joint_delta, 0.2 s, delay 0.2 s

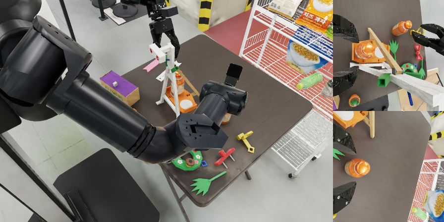R joints -40 -45 52 -77 -55 40 3, 598 -256 0, 58 28 -77, 44 -90 0, 61. L joints -69 29 -80 -74 20 29 -62, 518 22 95, -7 -50 -86, -99 14 0, 56. Camera -38 -644 820, 39 49 -78, 78 -63 0

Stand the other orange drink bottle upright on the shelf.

R491528510547523477524501 L499500501500500500500501
